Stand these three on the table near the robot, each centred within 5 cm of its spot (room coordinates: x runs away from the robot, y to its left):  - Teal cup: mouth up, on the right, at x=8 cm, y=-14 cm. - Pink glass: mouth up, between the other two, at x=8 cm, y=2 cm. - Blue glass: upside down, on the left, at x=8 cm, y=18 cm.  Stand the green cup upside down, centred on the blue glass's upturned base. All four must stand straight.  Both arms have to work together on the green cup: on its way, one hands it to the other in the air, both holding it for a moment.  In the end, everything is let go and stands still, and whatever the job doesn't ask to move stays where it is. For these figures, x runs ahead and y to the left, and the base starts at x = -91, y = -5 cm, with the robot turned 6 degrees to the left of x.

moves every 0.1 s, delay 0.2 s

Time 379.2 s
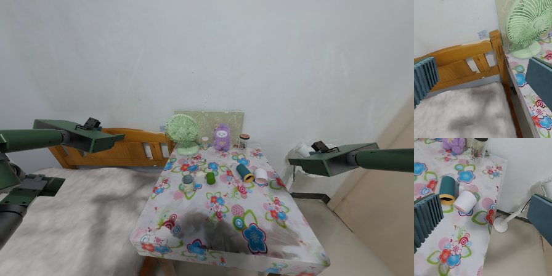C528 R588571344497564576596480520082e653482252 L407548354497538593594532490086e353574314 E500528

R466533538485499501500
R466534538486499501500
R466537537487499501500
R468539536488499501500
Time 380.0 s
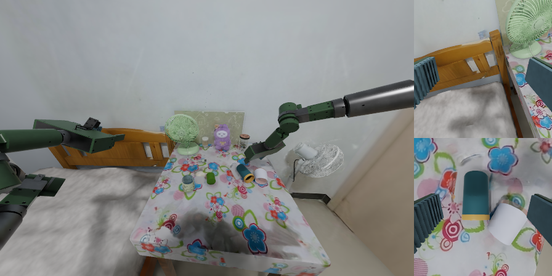C528 R561601376495587548595490529082e627493302 L407548354497538593594532490086e353574314 E500528

R496517505
R499505501
hold
hold
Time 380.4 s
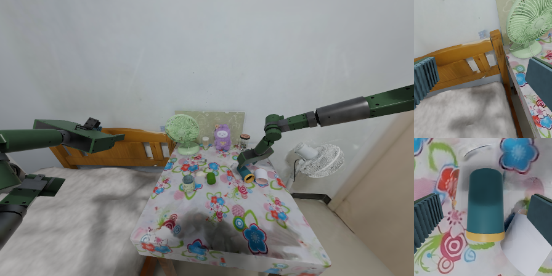C528 R558610378494588546595491530082e622499310 L407548354497538593594532490086e353574314 E500528

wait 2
R501510501
R503520502
R503527506
R501530510
R500529511
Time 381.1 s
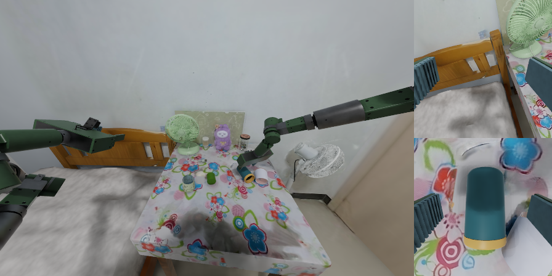C528 R559616380494588547595491529082e621502313 L407548354497538593594532490086e353574314 E500528

R499526512
R499520509
R499514506
R500507503499500500463
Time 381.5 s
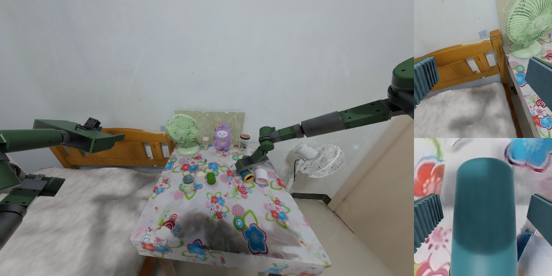C528 R558627385494588547595491530082e618508318 L407548354497538593594532490086e353574314 E500528

R500502500499500500463
R500501500500500500479
R500501500500500500481
R500500500500500500481
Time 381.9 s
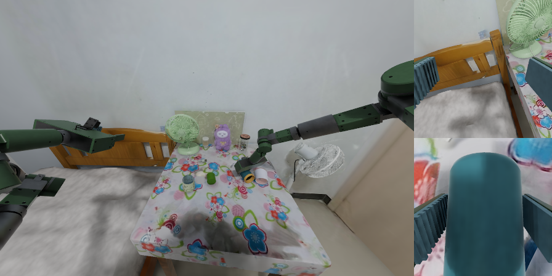C528 R558629386494588546595491530064e618510319 L407548354497538593594532490086e353574314 E500528

R500500500500500500481
R500489500
R500478500
R500467494498501500490
R500460487495501500490
R500468475488503499490
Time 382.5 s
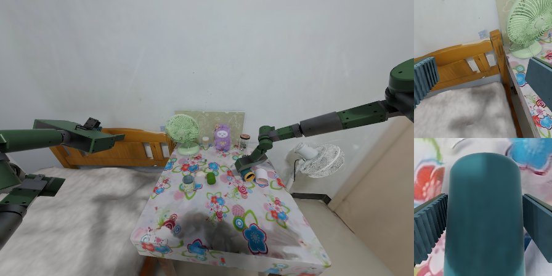C528 R558621385494589545595491529064e619507317 L407548354497538593594532490086e353574314 E500528

R500480464482504498490
R499489460475505498490
R499494458470507498490
R498499457468507498490
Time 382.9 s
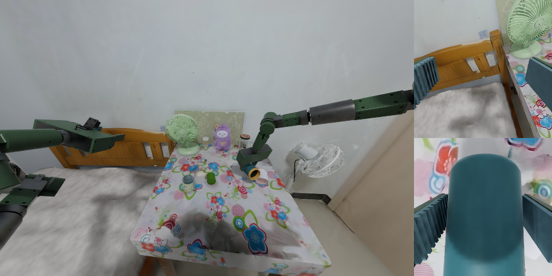C528 R559610371499598520596496526064e621506315 L407548354497538593594532490086e353574314 E500528

R498502458466507498490
R498505460465507497490
R499505460465507497490
R498506458466507497490
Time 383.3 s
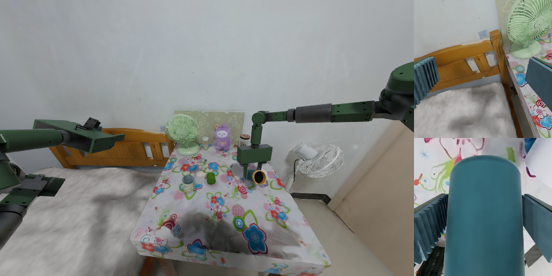C528 R559611352503595469599502515064e616516323 L407548354497538593594532490086e353574314 E500528

R499506458466507497490
R499508457468506498490
R499509458471506498490
R499511459478505498490
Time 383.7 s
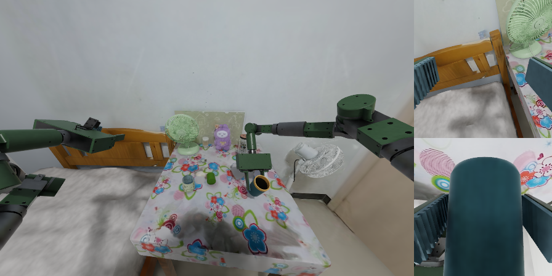C528 R558613334501568427600503504064e611534330 L407548354497538593594532490086e353574314 E500528

R499515460483503499490e518539503
R500519473490501499490e516537502
R500524486497501500490
R500513494
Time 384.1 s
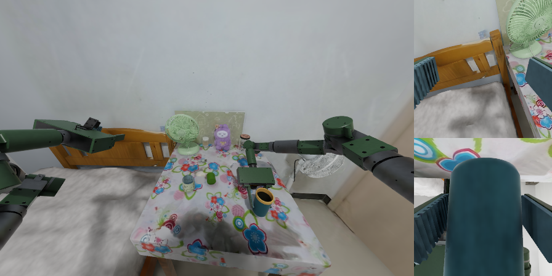C528 R558620318499547412600500499064e614548333 L407548354497538593594532490086e353574314 E500528

R500503499
hold
hold
R501506500
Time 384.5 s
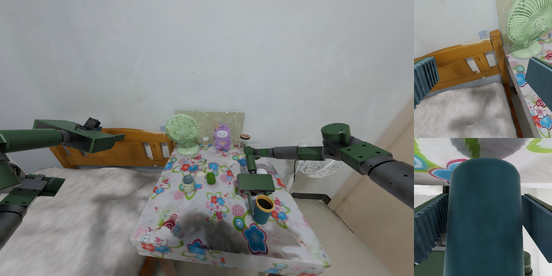C528 R558623317498547412600500498064e615554333 L407548354497538593594532490086e353574314 E500528

R501512500
R500511499499500501490
R500508499e502515500
R500505500500500500518e503513500
R500502500500500500518
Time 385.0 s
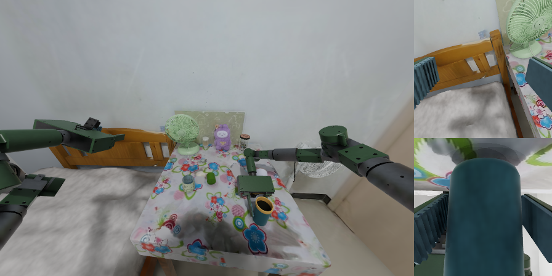C528 R558627317498546411600501498064e615556333 L407548354497538593594532490086e353574314 E500528

R500500500500500500511
hold
hold
hold
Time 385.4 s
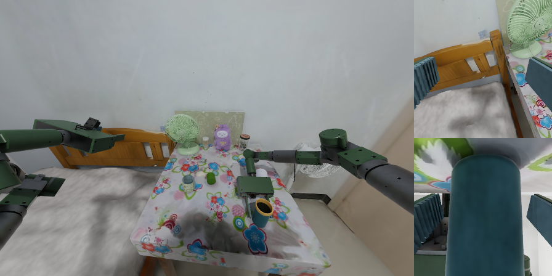C528 R558627317498546411600501498081e615558333 L407548354497538593594532490086e353574314 E500528

R500494510500500500505
R500487520500500500505
R502480533
R505474543502500500500
R509475545509504499500
R513478546515507498500
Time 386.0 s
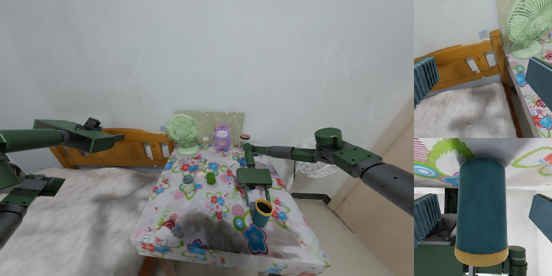C528 R559619331497547412600500497085e611555334 L407548354497538593594532490086e353574314 E500528

R519480547521509498500
R523481547524511497500
R527483547525511497500
R529484547526511497500
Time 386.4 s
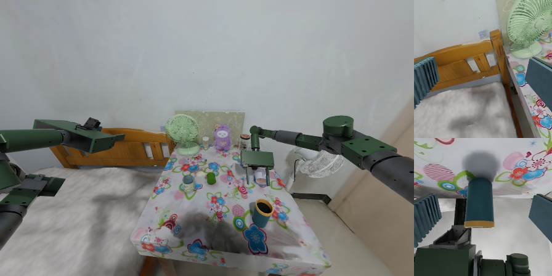C528 R566611351488570430599500484085e614543332 L407548354497538593594532490086e353574314 E500528

R529486546523510498500
R529490544518508499500
R522502531511505499500
R515513519505502499500e501502500
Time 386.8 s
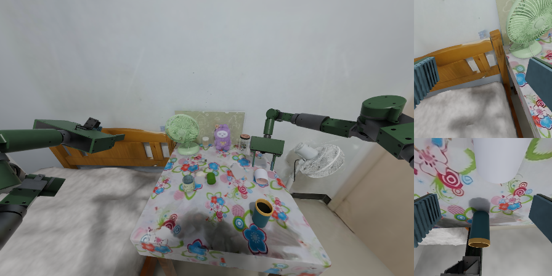C528 R578605371483590459595505471085e624531327 L407548354497538593594532490086e353574314 E500528

R507509509
R501503502
hold
hold
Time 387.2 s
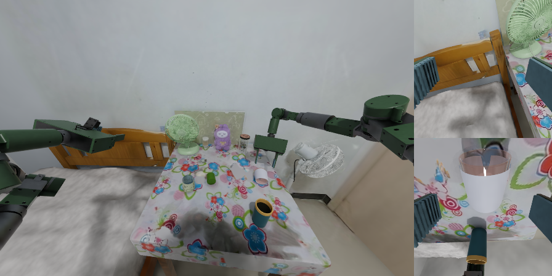C528 R583608376483592464595505469085e625531326 L407548354497538593594532490086e353574314 E500528

hold
R500510500
R501521501501498500500
R500528498
R497531494501498500500
R497529491
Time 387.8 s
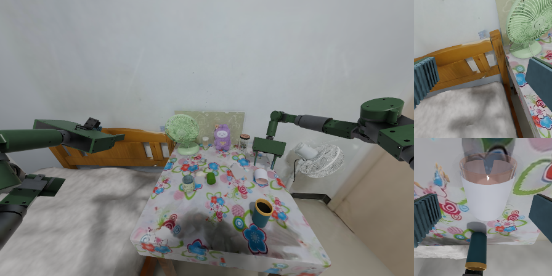C528 R582616376483592465595506471085e626533327 L407548354497538593594532490086e353574314 E500528

R497526490
R497520493
R498514495
R499507497500501500465
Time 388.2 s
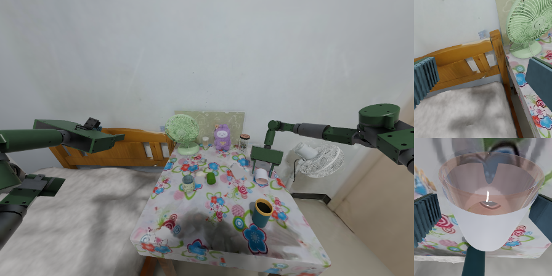C528 R580627373484592465596506472085e628537327 L407548354497538593594532490086e353574314 E500528

R500502499500501500465
R500500500500500500480
R500500500500500500480
R500501500500500500480
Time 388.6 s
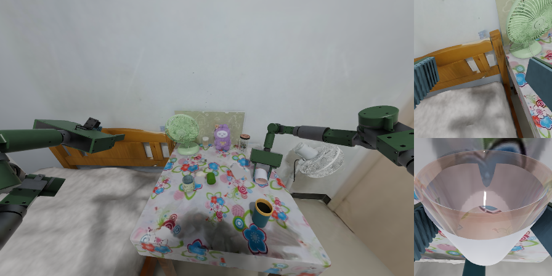C528 R580628372483592465596507472072e629537327 L407548354497538593594532490086e354574315 E500528

hold
R500489500 L510507501
R500477500 L520514501499501500500
R498466498501498502490 L532523501495506501500e504494503
R494459496502496504490 L540529502491509502500e502492503
R487462491505490508490 L542532502487513503500
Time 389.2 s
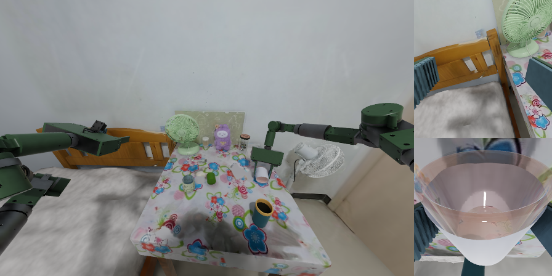C528 R580621371483592465596507473072e630534325 L416554354501541591594532485086e356575317 E500528

R480468486508485513490 L545533502484517503500
R476475482511481517490 L546535501481520504500
R473481480512478520490 L547536501479522504500e509505504
R472488480513477521490 L546537501478522504500e511505505
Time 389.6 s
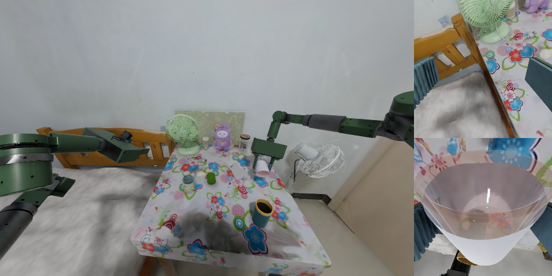C528 R572607365473592471596527496072e638528320 L435568356518561577585530456086e360576319 E500528

R473492480513477522490 L544537501479522504500
R475495480513476522490 L544538501480520504500
R476498481513476522490 L543539501481518504500
R476500482513476522490 L541540501484515503500
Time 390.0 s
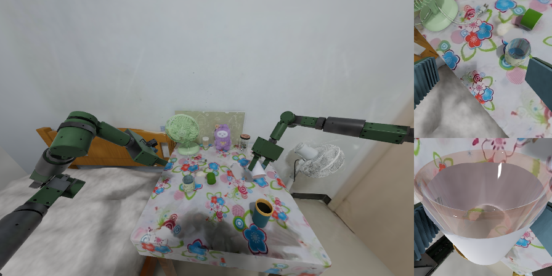C528 R559602356453585475576553538072e649532315 L454584357534583545563515424086e368580322 E500528

R477501482513476522490 L538541501488512502500
R477502481512475522490 L528537502493508501500
R476502481512475522490 L518532502496504500500
R476504481513476521490 L508517501
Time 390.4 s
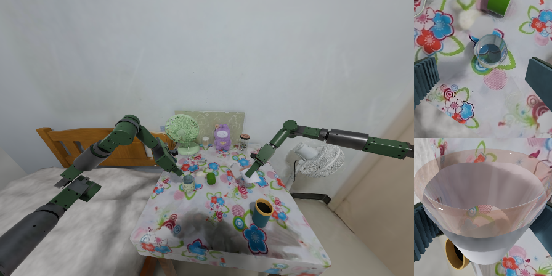C528 R549602348437571469533561572072e654544314 L470601358537590522547502412086e378585325 E500528

R476503481513476521490e493530508 L502504500
R475504480512475522490 L500500500
R474506479512475522490
R473507478512476521490
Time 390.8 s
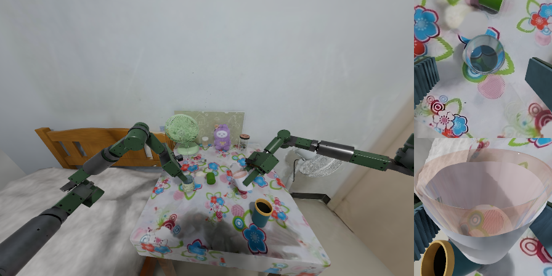C528 R538603340430556456482546587072e651558318 L472606358537591519546500411086e380589324 E500528

R472508477512476521490
R471512476511478520490
R469515476510479518490
R473521479508484513490
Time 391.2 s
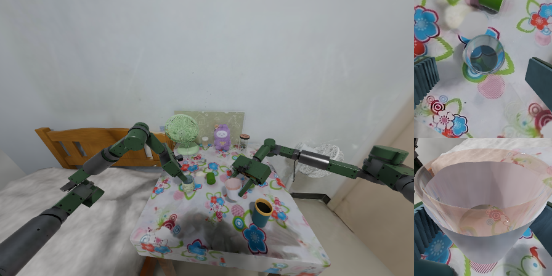C528 R527607330433543440441517579072e641572323 L472606358537591519546500411086e380589324 E500528

R476527481505488510490
R486528489503493506490
R494527495
R498515498
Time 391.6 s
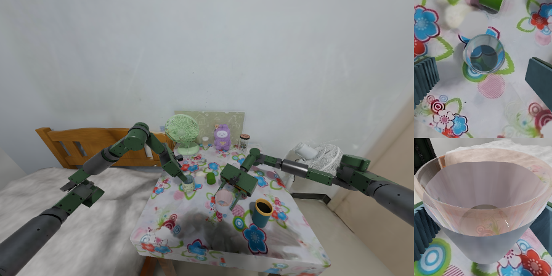C528 R517617323439539431425499566072e631583326 L471606358537591519546500411086e380589324 E500528

R500504499
hold
hold
hold
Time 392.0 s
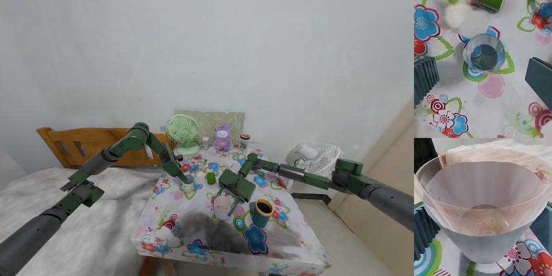C528 R517621322439539431425500567072e629586325 L472606358537591519546500411086e380590324 E500528

R500505501 L503510500
R501511501 L505520500
R501511501 L508527501
R500508500 L510531503
R500504500500500499515 L511529504
R500502500500500499515 L511526504
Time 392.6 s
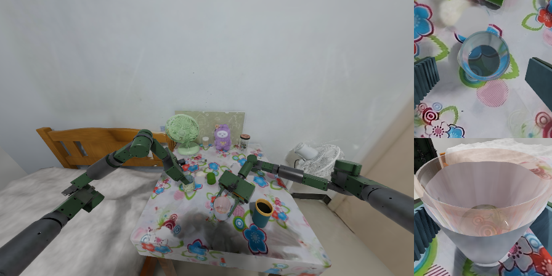C528 R517625323438539432425499567072e629587325 L475616359538590520546500411086e381594323 E500528

R500501500500500500510 L508520503
L506514502
L503507501500500500460
L501502500500500500460
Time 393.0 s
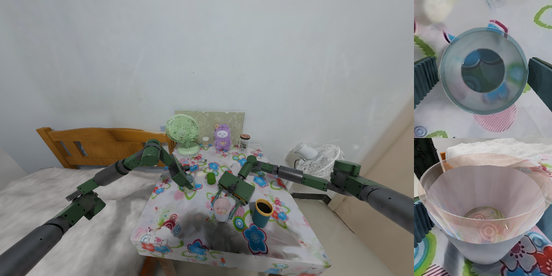C528 R517626323439539431425499566086e629588325 L478625361538591520546500411086e382599321 E500528

L500501500500500500477
L500500500500500500484
L500500500500500500483
L500500500500500500484
